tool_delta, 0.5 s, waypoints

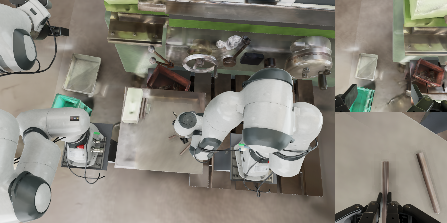R 74 1202 194, -3 100 1, 43 2 -90, 11. L -434 779 528, 4 88 48, 100 0 -8, 89. Camera 1242, 1 97 26, 100 -1 0

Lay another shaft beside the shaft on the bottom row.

R453375467523482428489 L500500500500500500501
